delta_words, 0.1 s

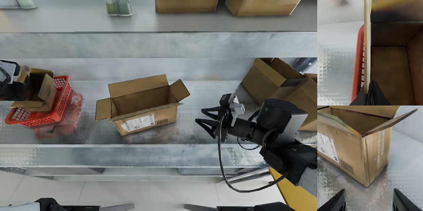R 151 351 229, -79 27 55, 58 2 82, 49. L -554 323 340, -44 58 69, 89 39 24, 3. Camera 465, -1 78 62, 100 1 0

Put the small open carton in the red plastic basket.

R right 0 tipaway 0 open 1 L left 11 down 30 near 3 tipnear 4 cw 1 tipright 2 close 3
